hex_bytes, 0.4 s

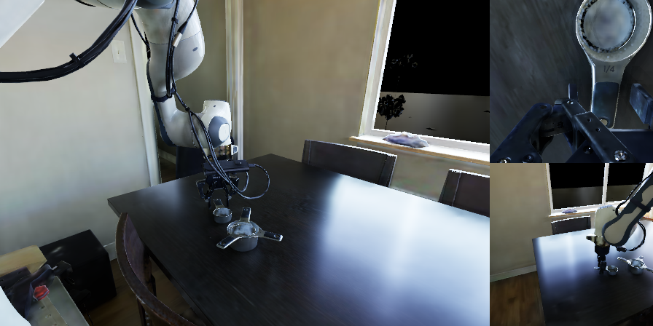R -87 413 765, -1 100 -2, -95 -1 -32, 56. Camera 433, 0 32 95, 100 -1 0

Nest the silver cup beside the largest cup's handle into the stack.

8018028057F2802808FC2
